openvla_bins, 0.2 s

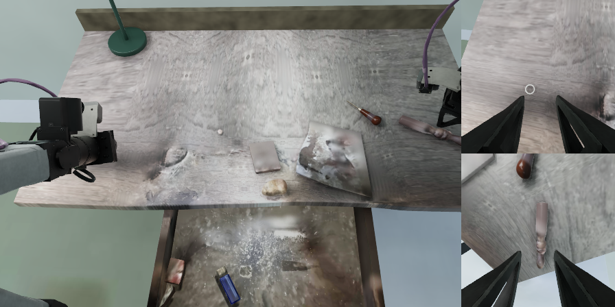R 477 -87 706, -3 47 88, 49 -76 42, 47. L -298 -17 741, -2 -11 99, 99 -11 1, 46. Camera 672, -5 -50 -86

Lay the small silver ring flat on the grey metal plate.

128 128 128 128 128 128 136 122 133 139 131 128 129 130
